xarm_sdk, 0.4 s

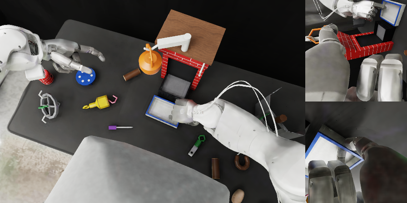R 433 -59 14, 18 -3 -98, -20 -98 -1, 3, tips -40 -92 189, -39 -99 189, -22 -78 96, -3 -81 91, 17 -87 82. L 445 258 267, -28 -89 -35, 72 4 -69, 92, tips -56 53 197, -59 161 194, -17 82 97, 2 84 90, 22 86 82. Camera 197 -12 875, 30 9 -95, 28 -96 0
right.set_servo_cartesian([433.2, -59.1, 13.9, -179.5, -10.3, -11.7])
right.set_gripper_position(26)
right.move_thumb(-39.8, -92.1, 188.6)
right.move_index(-39.2, -99.4, 188.8)
right.move_middle(-22.4, -77.5, 95.9)
right.move_ring(-3.2, -81.5, 91.0)
right.move_little(16.5, -86.8, 82.2)
left.set_servo_cartesian([444.6, 258.1, 266.5, -116.8, 39.5, 144.5])
left.set_gripper_position(817)
left.move_thumb(-55.8, 52.5, 197.2)
left.move_index(-58.7, 160.8, 194.4)
left.move_middle(-16.6, 81.8, 97.2)
left.move_ring(1.8, 83.6, 90.2)
left.move_little(22.1, 85.8, 82.1)

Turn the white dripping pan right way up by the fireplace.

right.set_servo_cartesian([432.7, -57.8, 13.8, -179.4, -10.4, -11.7])
right.set_gripper_position(125)
right.move_thumb(-42.0, -88.0, 191.4)
right.move_index(-40.2, -102.4, 190.4)
left.set_servo_cartesian([444.7, 257.9, 266.5, -116.9, 39.5, 144.5])
left.set_gripper_position(844)
left.move_index(-58.5, 160.5, 194.5)
